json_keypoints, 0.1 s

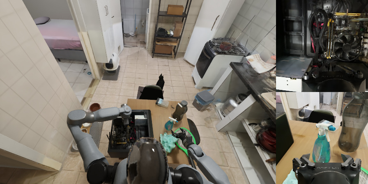R 448 -323 146, 83 23 -51, 26 -96 0, 90. L 475 150 141, 15 -3 -99, -18 98 -6, 8. Camera -89 33 1241, 67 3 -74, 6 -100 2
{"right": {"points": [348.3, -350.2, 207.0, 433.3, -269.6, 146.0, 462.4, -376.0, 145.7]}, "left": {"points": [456.8, 153.6, 259.9, 472.4, 163.4, 140.5, 477.3, 135.9, 142.2]}}

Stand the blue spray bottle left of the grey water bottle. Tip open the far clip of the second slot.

{"right": {"points": [349.1, -350.1, 206.1, 434.4, -269.9, 145.1, 463.1, -376.0, 144.9]}, "left": {"points": [458.7, 150.5, 254.2, 474.7, 160.8, 134.9, 478.9, 133.5, 136.3]}}
